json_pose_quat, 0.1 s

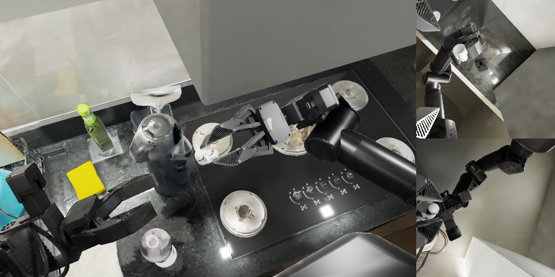R 356 -35 382, -20 96 20, 91 11 40, 28. L 325 67 377, 0 -99 17, -70 12 70, 103. Camera 143 56 861, 44 -17 -88, -37 -93 0
{"right": {"position": [0.356, -0.035, 0.382], "rotation": [0.487, -0.287, -0.563, -0.603], "gripper": 0.028}, "left": {"position": [0.325, 0.067, 0.377], "rotation": [0.708, 0.595, -0.246, 0.289], "gripper": 0.103}}

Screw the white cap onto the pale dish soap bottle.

{"right": {"position": [0.349, -0.022, 0.370], "rotation": [0.479, -0.314, -0.595, -0.564], "gripper": 0.000}, "left": {"position": [0.313, 0.090, 0.348], "rotation": [0.677, 0.615, -0.259, 0.311]}}
